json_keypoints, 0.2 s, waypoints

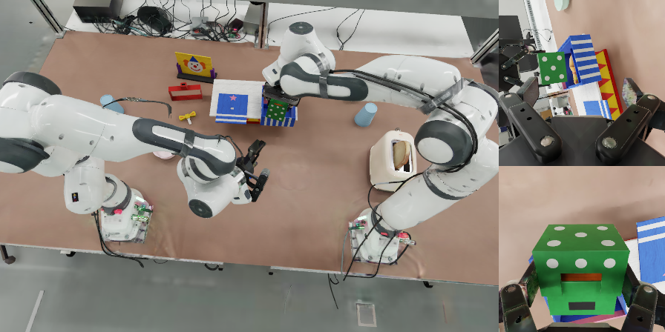R 374 -79 280, -5 8 -100, 19 98 6, 72. L 151 -19 305, 76 -42 -50, -44 24 -86, 85. Camera -292 -4 1190, 40 2 -92, 8 -100 2
{"right": {"points": [380.2, -88.1, 399.1, 364.9, -124.1, 276.7, 382.8, -34.0, 282.6]}, "left": {"points": [60.4, 31.1, 365.4, 128.3, -6.4, 259.9, 174.5, -31.4, 350.4]}}

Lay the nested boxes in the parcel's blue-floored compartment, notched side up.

{"right": {"points": [406.4, -89.7, 394.9, 408.3, -111.6, 274.1, 411.3, -59.8, 275.9]}, "left": {"points": [59.1, 31.5, 368.2, 127.2, -5.9, 262.8, 173.2, -31.0, 353.5]}}
